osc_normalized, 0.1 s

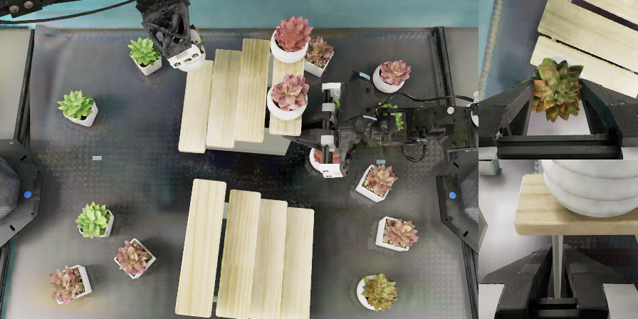R 97 -77 125, 7 92 -38, 100 -7 1, 7. L 234 94 189, 11 -31 -94, -94 -34 0, 41. Camera -166 21 811, 29 -2 -96, 1 -100 2

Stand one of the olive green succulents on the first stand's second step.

[0.000, 0.000, 0.000, 0.000, 0.000, 0.000, 1.00, -0.002, -0.084, 0.032, 0.000, 0.000, 0.000, 1.00]
